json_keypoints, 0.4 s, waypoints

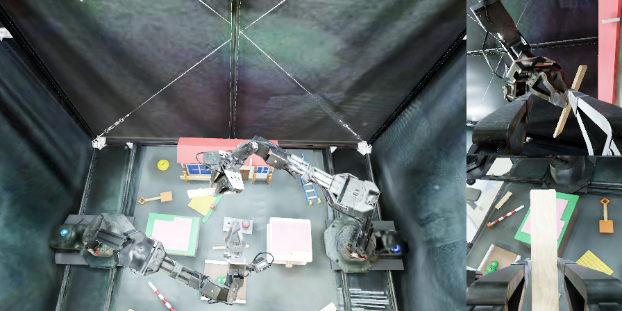R 115 56 291, -41 59 -70, 91 33 -25, 25. L 12 -17 281, 94 -10 32, 34 14 -93, 40. Camera -216 4 1238, 43 -1 -90, 2 -100 2
{"right": {"points": [164.0, -14.3, 374.4, 94.3, 48.9, 296.6, 135.6, 63.9, 285.1]}, "left": {"points": [-100.6, -4.5, 242.4, 22.3, -12.9, 253.4, 2.2, -21.3, 308.9]}}

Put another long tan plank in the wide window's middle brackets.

{"right": {"points": [172.4, 4.6, 372.8, 112.8, 75.8, 294.9, 144.3, 88.1, 289.5]}, "left": {"points": [-84.9, 60.3, 328.5, 28.9, 50.1, 280.9, 33.2, 24.1, 335.3]}}
